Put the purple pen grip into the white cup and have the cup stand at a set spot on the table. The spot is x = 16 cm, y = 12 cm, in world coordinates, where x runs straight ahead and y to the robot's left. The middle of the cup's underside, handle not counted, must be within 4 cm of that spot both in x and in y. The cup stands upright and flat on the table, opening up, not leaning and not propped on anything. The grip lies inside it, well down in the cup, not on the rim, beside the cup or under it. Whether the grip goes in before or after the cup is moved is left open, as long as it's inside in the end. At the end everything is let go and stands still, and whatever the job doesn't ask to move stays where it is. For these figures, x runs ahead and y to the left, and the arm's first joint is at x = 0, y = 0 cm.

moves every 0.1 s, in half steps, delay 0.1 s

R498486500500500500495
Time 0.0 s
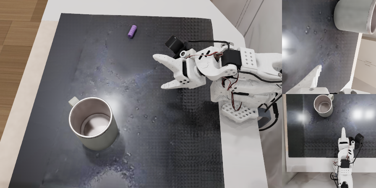C563 R505622318426567504567574502115

R500476500502498496495
R488458501511488493482
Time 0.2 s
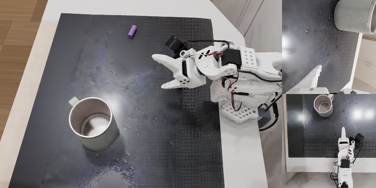C563 R505618318426568504568574503109

R478446500521480490484
R464450499533466485471
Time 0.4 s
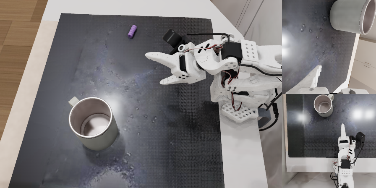C563 R503614318428569504569572511098

R452458501540458482479
R440480486546444482468
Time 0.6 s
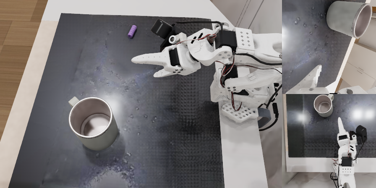C563 R498609318431572504569565532080

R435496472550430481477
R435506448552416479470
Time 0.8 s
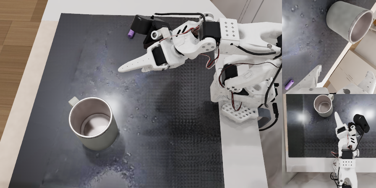C563 R491608316435576502562552559061

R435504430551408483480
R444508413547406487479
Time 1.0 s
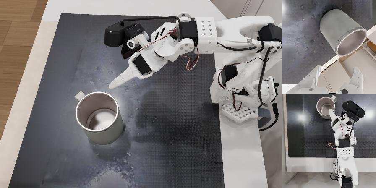C563 R482607307439579494533532589041

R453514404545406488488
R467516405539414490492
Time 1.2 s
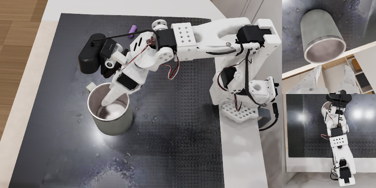C563 R478608300444582489509519598033

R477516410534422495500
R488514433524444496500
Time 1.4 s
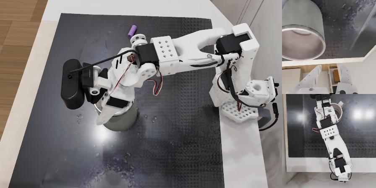C563 R475608291449584484482507598031

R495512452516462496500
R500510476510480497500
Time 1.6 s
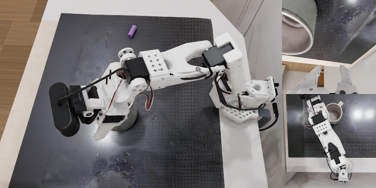C563 R474609286451585482469502595031

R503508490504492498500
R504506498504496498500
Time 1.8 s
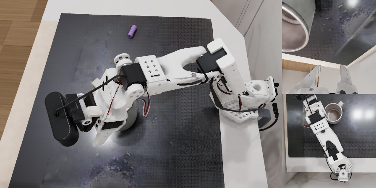C563 R474610285451585482467502595031

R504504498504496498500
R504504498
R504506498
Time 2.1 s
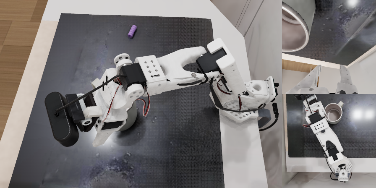C563 R474610285452586482467502594031

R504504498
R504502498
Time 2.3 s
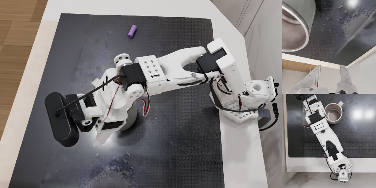C563 R474610285452586482466501594031

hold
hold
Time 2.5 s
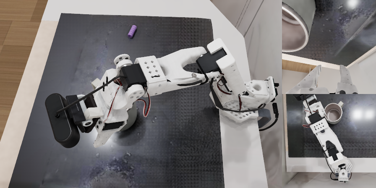C563 R474610285452586482466501594031

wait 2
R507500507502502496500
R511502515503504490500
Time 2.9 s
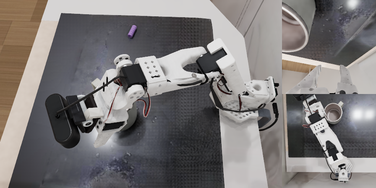C563 R475610285455588483466501594031

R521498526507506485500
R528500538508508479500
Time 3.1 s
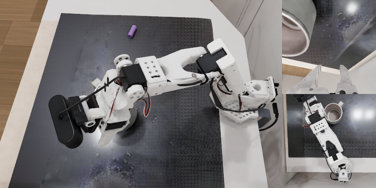C563 R478612286461591485466501594031

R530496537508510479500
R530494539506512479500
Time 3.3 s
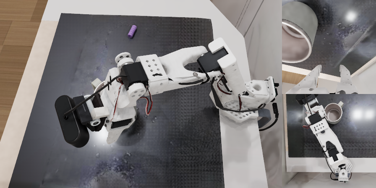C563 R482612289469594488467501594031

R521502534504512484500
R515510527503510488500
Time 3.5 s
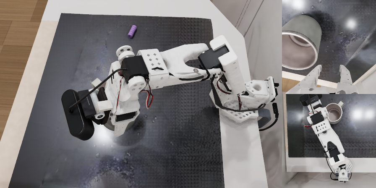C563 R484612292474596491470501595031

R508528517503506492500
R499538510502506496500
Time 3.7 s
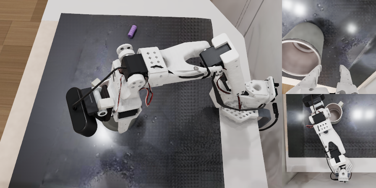C563 R486614293478597492471501596031

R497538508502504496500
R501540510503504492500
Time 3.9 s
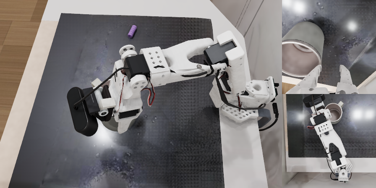C563 R484614293472596491471501596031

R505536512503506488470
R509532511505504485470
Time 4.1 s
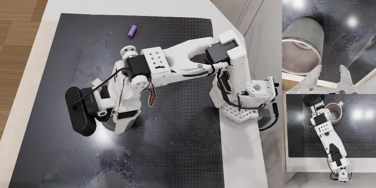C563 R483614292470595490471501596009

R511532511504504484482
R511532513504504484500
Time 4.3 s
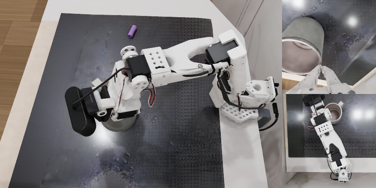C563 R483614292470595490471501596000

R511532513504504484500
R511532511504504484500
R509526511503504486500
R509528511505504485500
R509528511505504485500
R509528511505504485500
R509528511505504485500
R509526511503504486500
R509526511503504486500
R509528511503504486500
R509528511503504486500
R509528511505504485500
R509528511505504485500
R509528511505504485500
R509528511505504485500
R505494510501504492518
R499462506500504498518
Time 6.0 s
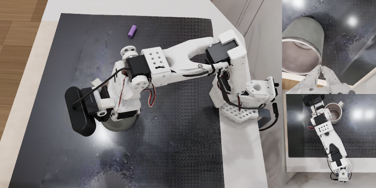C563 R483614293471595490471501596004

R501470510500504498526
R501476512498504502516
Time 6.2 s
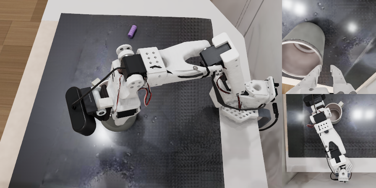C563 R485614294478597493472501596022

R499480508498504504508
R494480505497504508500
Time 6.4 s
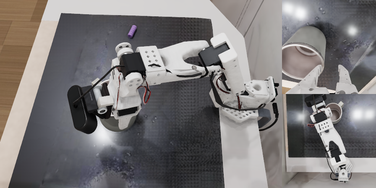C563 R485613295479598493472501596030

R496484502499502508500
R494486503499502508500
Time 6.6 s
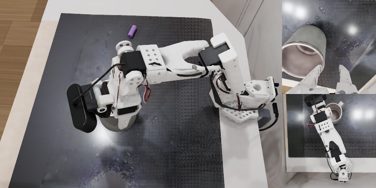C563 R485613295479598493472501596030

R494486503499502508500
R494486503497502508500
R496490502
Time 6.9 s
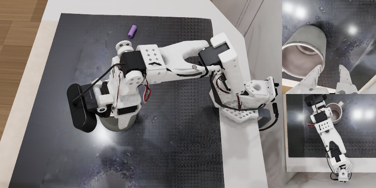C563 R485613295479598493473501596030

R498492502
R498496500
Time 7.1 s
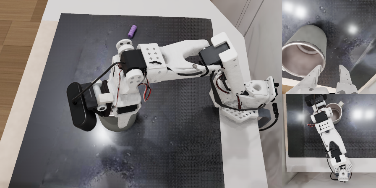C563 R485612295478597493473501596030

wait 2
R500508500500502498500
R498518498
R498530498500500498500
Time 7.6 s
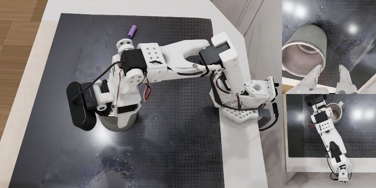C563 R485614295478597493473501596030

R500540500502500496500
R500530500
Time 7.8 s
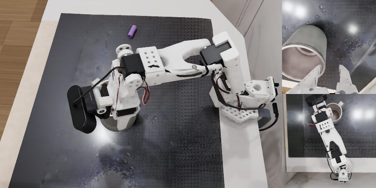C563 R485618295479598493473501596030

R500518500
R500510500500500498471
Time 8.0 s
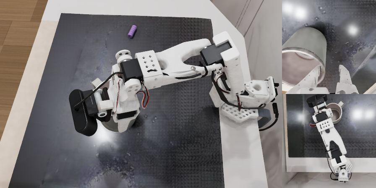C563 R484619295479598494473501596030

R500504500500500498471
R500502500500500500483
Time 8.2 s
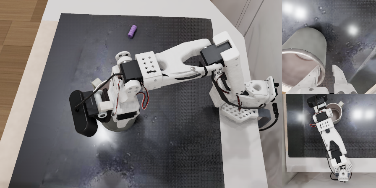C563 R485620295480598494473501596006

hold
hold
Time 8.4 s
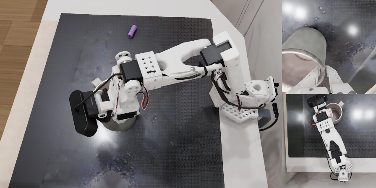C563 R485620295480598494473501596006

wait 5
R500492498
R502480498
R526468475500486500496
R548458451500472502496
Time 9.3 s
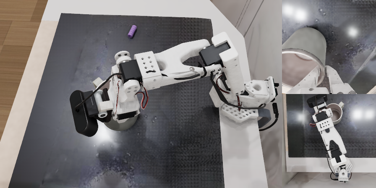C563 R486619295484599495473501596006

R576464435499458506496
R601480424499446506495
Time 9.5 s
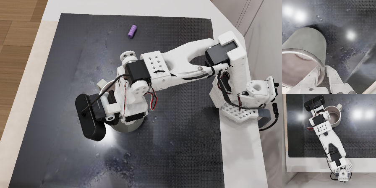C563 R494615289484598493460500592006

R607500440498446504496
R598510455497450506496
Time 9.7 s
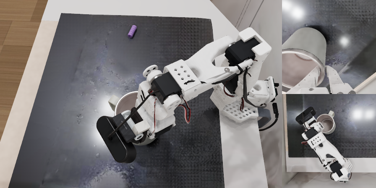C563 R505616283487599492444500583006

R570516471497464506496
R542522482496476504495
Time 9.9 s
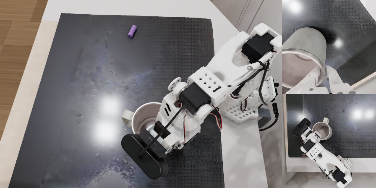C563 R513619280488599490433499574006

R517516490496490504495
R509512493498494502495
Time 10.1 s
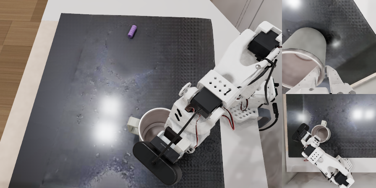C563 R514620279485598486430499572006

R506508495
R504502496
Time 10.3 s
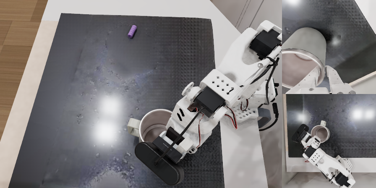C563 R514620279484598485430499572006

R504502496
R506504495
R506504495
R504502496
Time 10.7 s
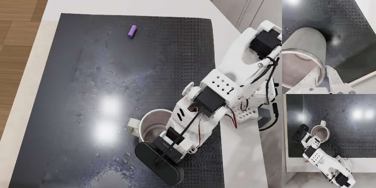C563 R514620279484597485430499572006

R504502496
R504502498
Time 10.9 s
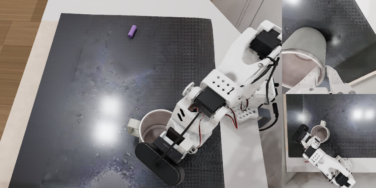C563 R515620279483597485430499571006

hold
hold
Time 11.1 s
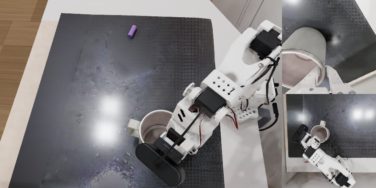C563 R515620279483597484430499571006

hold
R493502507500506500521
R485500513500512500521
